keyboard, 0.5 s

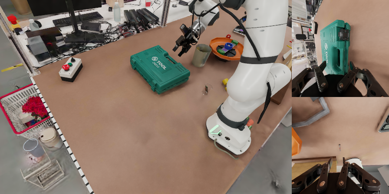R 926 615 1204, 46 79 -41, 70 -4 72, 41. L 254 644 932, -58 72 -39, 59 70 40, 88. Camera 757, 6 76 64, 100 -8 0

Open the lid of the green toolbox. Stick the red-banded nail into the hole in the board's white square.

R> d35 f42 s20 k4 q1 l3
